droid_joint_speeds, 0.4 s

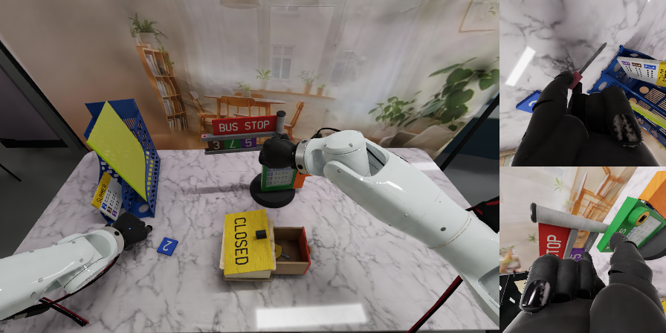R joints -45 -47 39 -100 -125 -35 -12, 568 -93 270, 63 -9 -77, -25 -97 -8, 53, tips 4 -103 205, 11 -172 203, -3 -121 122, 12 -123 89, 27 -118 103. L joints 61 -15 -17 -105 55 15 -16, 392 353 37, 0 8 -100, 100 0 0, 12, tips -6 127 212, -15 148 196, -22 118 121, -8 119 114, 8 117 107. Camera 90 -12 704, 68 0 -73, 0 -100 0

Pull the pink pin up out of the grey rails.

[0.00, 0.00, 0.00, 0.00, 0.00, 0.00, 0.00, 0.38, 0.000, 0.000, 0.000, 0.000, 0.000, 0.000, 0.000, 0.000, 0.000, 0.000, 0.000, 0.000, 0.000, 0.000, 0.000, 0.04, -0.08, 0.02, 0.11, 0.03, 0.02, 0.05, 1.00, 0.000, 0.000, 0.000, 0.000, 0.000, 0.000, 0.000, 0.000, 0.000, 0.000, 0.000, 0.000, 0.000, 0.000, 0.000]
